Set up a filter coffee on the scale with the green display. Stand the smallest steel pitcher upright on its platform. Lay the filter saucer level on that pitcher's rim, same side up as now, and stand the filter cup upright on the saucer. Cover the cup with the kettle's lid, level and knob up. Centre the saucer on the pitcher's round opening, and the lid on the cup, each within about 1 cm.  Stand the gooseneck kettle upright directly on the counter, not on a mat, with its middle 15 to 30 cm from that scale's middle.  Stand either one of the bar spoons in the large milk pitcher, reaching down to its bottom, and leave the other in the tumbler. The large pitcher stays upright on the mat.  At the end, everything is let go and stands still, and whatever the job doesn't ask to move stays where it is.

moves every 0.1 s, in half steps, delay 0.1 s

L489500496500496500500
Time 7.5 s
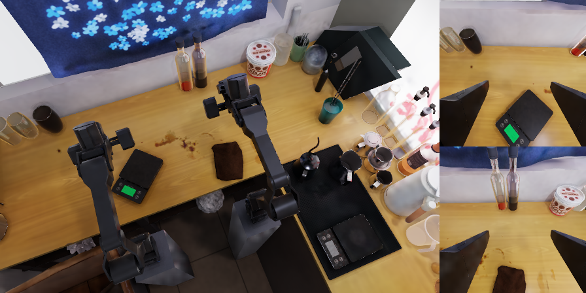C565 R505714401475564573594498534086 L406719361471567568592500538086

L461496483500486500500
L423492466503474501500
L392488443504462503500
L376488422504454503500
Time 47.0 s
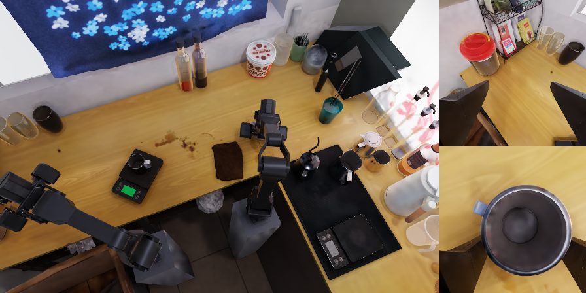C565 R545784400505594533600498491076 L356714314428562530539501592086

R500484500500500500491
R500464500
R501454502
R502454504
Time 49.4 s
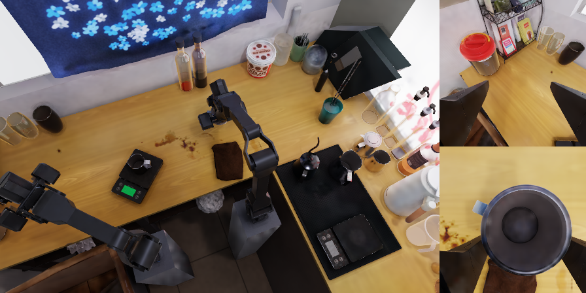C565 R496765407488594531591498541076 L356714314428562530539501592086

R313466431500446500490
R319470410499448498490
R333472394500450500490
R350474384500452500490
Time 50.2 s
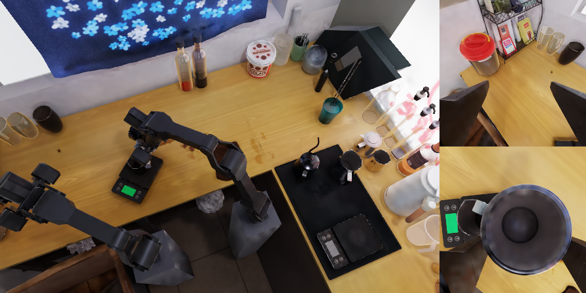C565 R434755369471594517545498589075 L356714314428562530539501592086

R454492429500480500490
R475496459499488498490
R492498484
R498500496
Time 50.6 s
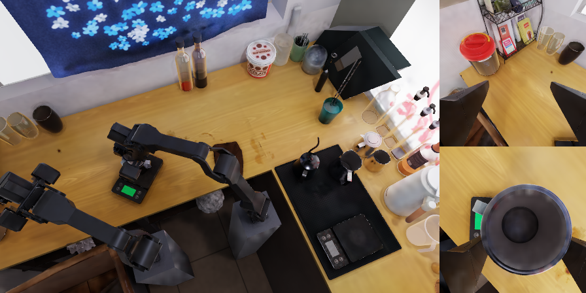C565 R426754357470594513534498594075 L356714314428562530539501592086

hold
hold
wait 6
R500504500
R501508497
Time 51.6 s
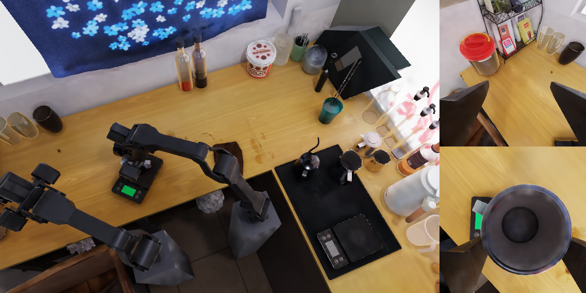C565 R426754357470595513534498594075 L356714314428562530539501592086

R504512500
R502506499
R500506500
R500508500
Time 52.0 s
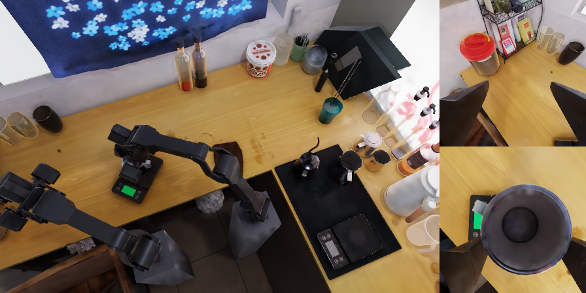C565 R426755357470595513534498594075 L356714314428562530539501592086

R502510499
R500506500
R500504500
R500508500
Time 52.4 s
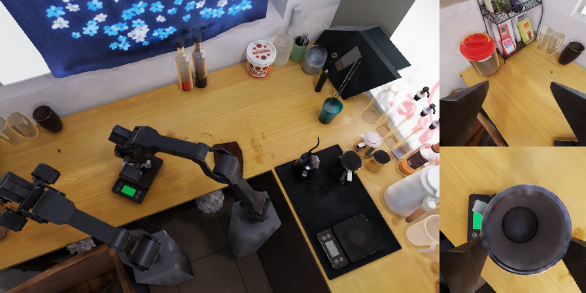C565 R426757357470595513534498594075 L356714314428562530539501592086

R501512502
R500508500
R500508500
R501508502
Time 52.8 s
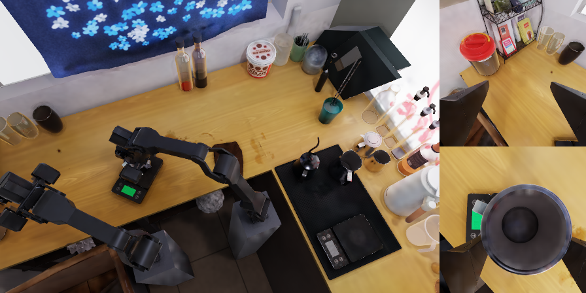C565 R426758357470595513534498594075 L356714314428562530539501592086

R502508499
R502508499
R500508500
R501510502
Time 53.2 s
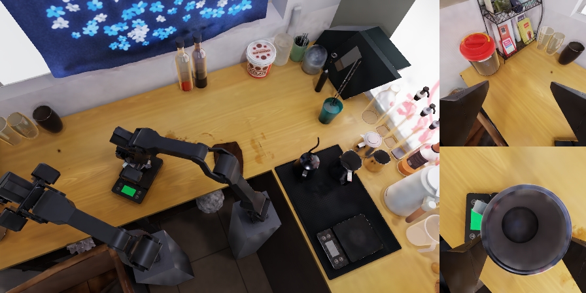C565 R426759357470595513534498594075 L356714314428562530539501592086

R500500500
R500500500
hold
hold
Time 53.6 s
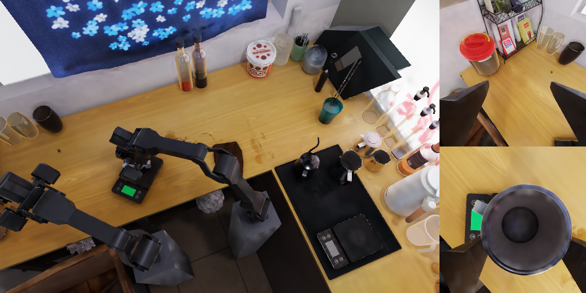C565 R426759357470594513534498594075 L356714314428562530539501592086

hold
R500502500500500500514
R500502500500500500512
R502504499500500500509
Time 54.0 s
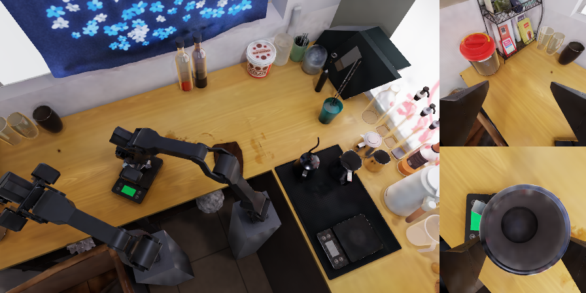C565 R426760357470595513534498594083 L356714314428562530539501592086

hold
hold
hold
hold
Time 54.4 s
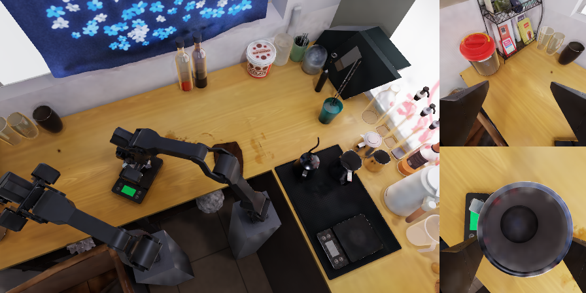C565 R426760357470595513534498594085 L356714314428562530539501592086

R508484498
R517468494
R524444490
R528432489
R528424489
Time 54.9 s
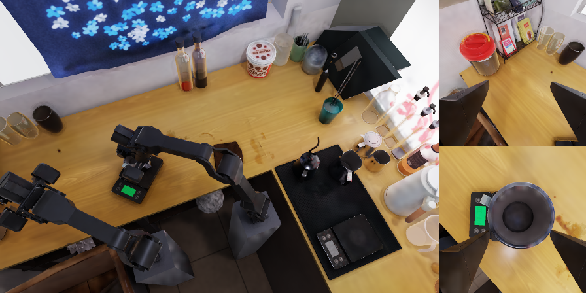C565 R429752356470594513534498594085 L356714314428562530539501592086

R531424490
R519454493
R505484497
hold
